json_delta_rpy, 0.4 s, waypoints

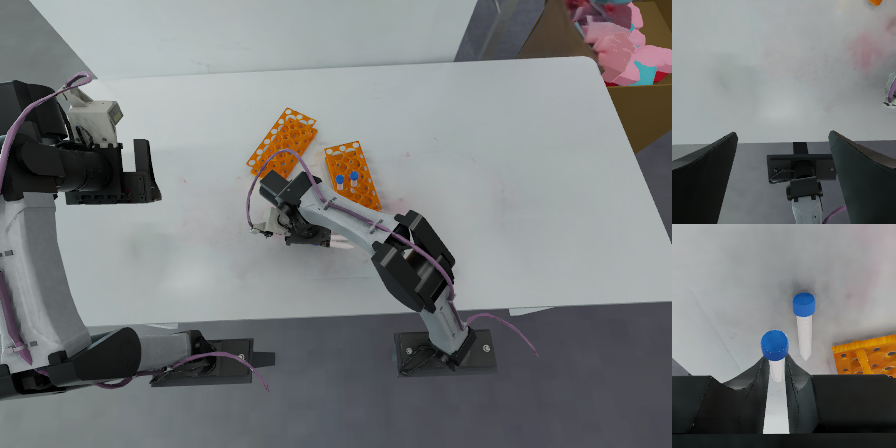R 259 -7 58, -3 2 -100, 99 -13 -3, 13. L 280 326 314, 48 1 -88, -2 -100 -2, 87. Camera -5 -40 852, 36 0 -93, -4 -100 -2

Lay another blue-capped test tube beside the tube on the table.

{"right": {"position": {"x": -1.4, "y": 3.8, "z": -15.9}, "rotation": {"roll": -5.8, "pitch": -0.5, "yaw": 4.4}, "grip": 0.00}, "left": {"position": {"x": 0.1, "y": 0.0, "z": 0.2}, "rotation": {"roll": 0.0, "pitch": -0.1, "yaw": 0.0}}}
